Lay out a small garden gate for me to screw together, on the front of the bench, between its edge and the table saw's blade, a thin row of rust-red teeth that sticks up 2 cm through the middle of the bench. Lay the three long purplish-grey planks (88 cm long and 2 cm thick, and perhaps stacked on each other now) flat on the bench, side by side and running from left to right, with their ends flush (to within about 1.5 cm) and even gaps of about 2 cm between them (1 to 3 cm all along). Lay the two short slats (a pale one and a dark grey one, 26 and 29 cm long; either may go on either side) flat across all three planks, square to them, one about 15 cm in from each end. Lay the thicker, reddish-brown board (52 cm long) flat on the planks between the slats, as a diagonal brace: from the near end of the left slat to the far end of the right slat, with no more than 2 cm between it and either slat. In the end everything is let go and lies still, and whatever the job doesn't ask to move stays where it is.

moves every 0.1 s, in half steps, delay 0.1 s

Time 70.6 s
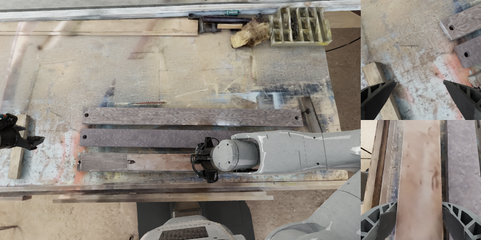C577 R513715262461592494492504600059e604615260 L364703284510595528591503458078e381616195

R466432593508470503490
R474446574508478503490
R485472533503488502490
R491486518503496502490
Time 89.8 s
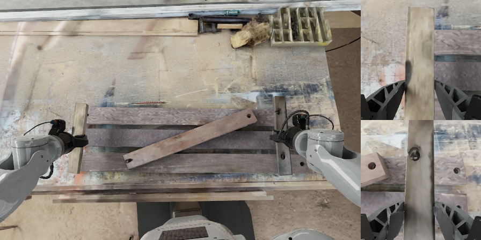C577 R589711286500594535600501499043e625612205 L404709282499594535600501500042e382614192

R490510493 L533512501
R490510493 L533512501
R492512494 L534512499
R490512493 L534512499
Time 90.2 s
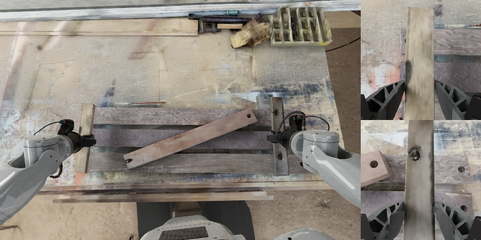C577 R587713285500594535600501499043e625612207 L410711283499594535600501500042e381616195

R490512493 L533512501
R490510493 L533512501
R490510493 L533512501
R490512493 L534512499
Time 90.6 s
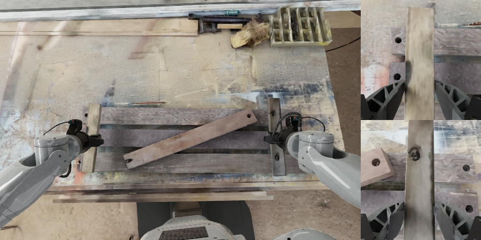C577 R585714285500594535600500499043e625613209 L416713283499594535600501500042e381618198

R490512493 L534512499
R490512493 L533512501
R490510493 L533512501
R490510493 L532510500
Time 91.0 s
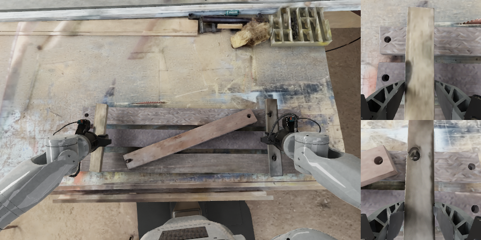C577 R583716285500594535600501499043e625613211 L421715284499594535600501500042e382621201

R492512494 L533512498
R492512494 L532512500
R493512493 L530512498e505528511
R494510494 L527510499e504528508
